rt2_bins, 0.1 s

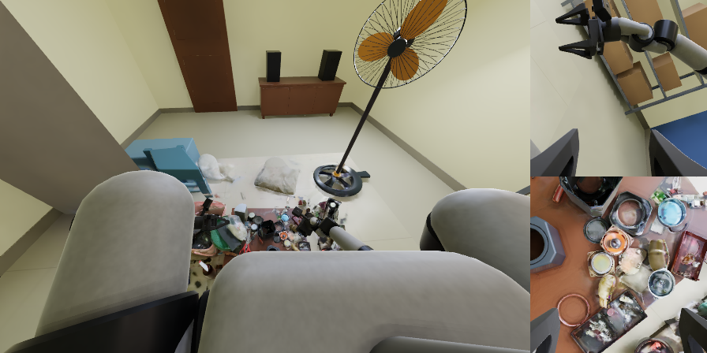R 452 -136 378, 37 31 -88, 78 -61 12, 70. L 389 239 536, 6 -99 -9, -45 -11 88, 40. Base. Camera 65 62 1164, 70 0 -72, 0 -100 0

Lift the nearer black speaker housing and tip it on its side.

0 129 128 127 128 128 128 59 130 130 129 126 127 127 142 128 128 128
